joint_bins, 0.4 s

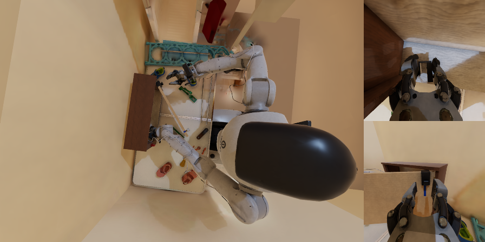R joints -100 -30 78 -91 -46 -21 -47, 438 -333 313, 81 50 31, 53 -85 0, 38. L joints 47 -106 -55 -42 69 42 -29, 582 21 82, 69 12 -71, 16 -99 -1, 32. Camera 323 -55 1189, 1 -4 -100, -99 -12 0

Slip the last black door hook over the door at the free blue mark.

128 128 128 128 128 128 128 81 130 132 132 115 132 132 116 26
